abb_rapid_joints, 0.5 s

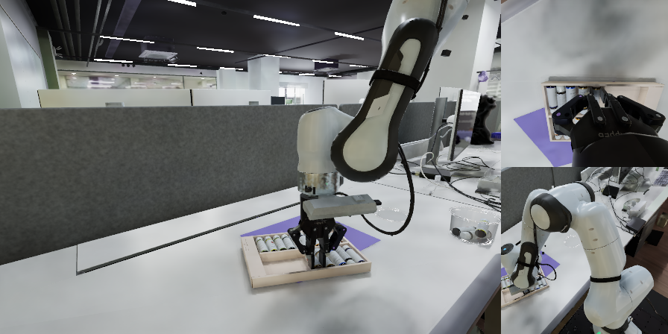R joints -16 37 21 -131 -31 159 59, 480 95 33, -6 3 -100, 43 90 0, 22. Camera 146 504 383, 80 -55 -23, -57 -82 -3
MoveAbsJ [-16.1,36.6,21.5,-131.4,-30.9,158.8,59.0], vmax, fine, tool0;
g_MoveTo 22.4;

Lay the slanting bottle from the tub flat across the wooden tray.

MoveAbsJ [-20.8,30.9,25.7,-133.9,-27.1,154.7,56.8], vmax, fine, tool0;
g_MoveTo 37.4;
